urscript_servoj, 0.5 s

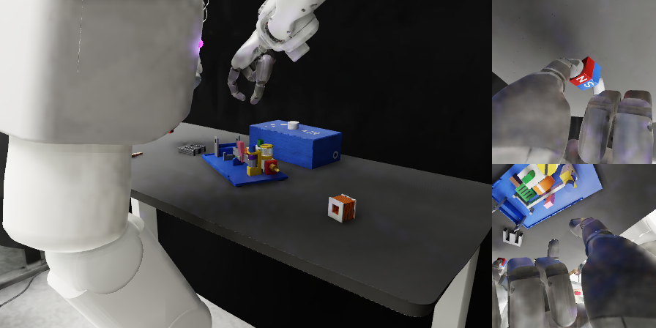R joints 131 -37 -59 115 -121 -19 12, 339 -64 202, 16 8 -98, -16 -98 -10, 28, tips -42 -81 195, -39 -115 195, -19 -80 97, 0 -82 92, 20 -87 81. L joints 113 -2 -92 85 65 -44 -32, 414 339 63, 13 0 -99, -40 91 -5, 21, tips -41 86 194, -40 115 196, -17 78 100, 1 80 93, 21 82 84. Camera -416 -699 347, 73 62 -30, 65 -76 0
servoj([2.2807, -0.6483, -1.0235, 2.0134, -2.1171, -0.3368, 0.2141]) # right
rq_move(180) # right
set_thumb([-0.042, -0.081, 0.195]) # right
set_index([-0.039, -0.115, 0.195]) # right
set_middle([-0.019, -0.080, 0.097]) # right
set_ring([0.000, -0.082, 0.092]) # right
set_little([0.020, -0.087, 0.081]) # right
servoj([1.9786, -0.0366, -1.6031, 1.4767, 1.1281, -0.7670, -0.5498]) # left
rq_move(199) # left
set_thumb([-0.041, 0.086, 0.194]) # left
set_index([-0.040, 0.115, 0.196]) # left
set_middle([-0.017, 0.078, 0.100]) # left
set_ring([0.001, 0.080, 0.093]) # left
set_little([0.021, 0.082, 0.084]) # left

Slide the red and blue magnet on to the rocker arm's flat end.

rq_move(176) # right
set_index([-0.038, -0.114, 0.195]) # right
set_middle([-0.019, -0.080, 0.096]) # right
set_little([0.020, -0.088, 0.081]) # right
servoj([2.0530, -0.1183, -1.5276, 1.6154, 0.7065, -0.7158, -0.5128]) # left
rq_move(255) # left
